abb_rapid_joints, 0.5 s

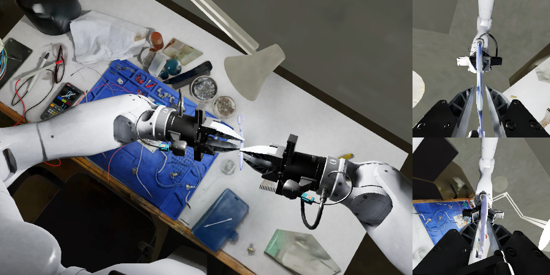R joints -3 -17 -27 -113 10 -45 9, 310 -44 297, 1 98 -21, 58 17 80, 11. L joints 53 -36 -16 -97 6 -51 5, 338 -25 272, 7 -98 16, -58 -17 -80, 21. Camera 155 -15 965, 24 8 -97, 33 -94 0
T_ROB_R: MoveAbsJ [-3.2,-17.2,-26.9,-112.8,9.7,-44.5,9.3], vmax, fine, tool0;
T_ROB_R: g_MoveTo 10.7;
T_ROB_L: MoveAbsJ [52.9,-36.4,-16.1,-96.8,6.2,-50.5,5.0], vmax, fine, tool0;
T_ROB_L: g_MoveTo 21.0;

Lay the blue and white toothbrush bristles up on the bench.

T_ROB_R: g_MoveTo 0.0;
T_ROB_L: MoveAbsJ [52.9,-35.3,-16.1,-96.6,5.7,-51.5,4.6], vmax, fine, tool0;
T_ROB_L: g_MoveTo 45.4;
